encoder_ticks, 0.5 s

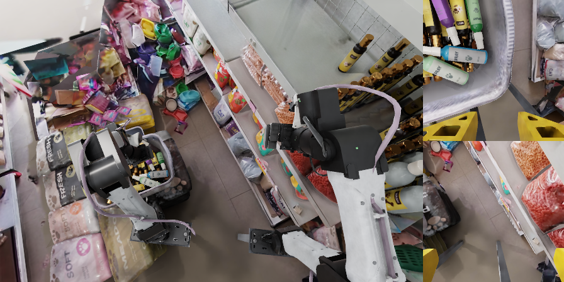R joints 16 76 97 -84 8 13, 272 -154 7, 47 0 -88, 2 -100 1, 94. L joints 34 118 58 -31 18 9, 287 341 -361, 15 -26 -95, 40 -87 30, 30. Camera 17 46 524, 39 2 -92, 9 -100 2
2233,2918,3155,1096,2139,2197,94,2434,3386,2703,1690,2255,2150,30

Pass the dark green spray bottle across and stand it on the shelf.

2233,2918,3155,1096,2139,2197,94,2469,3572,2806,1737,2286,2133,30
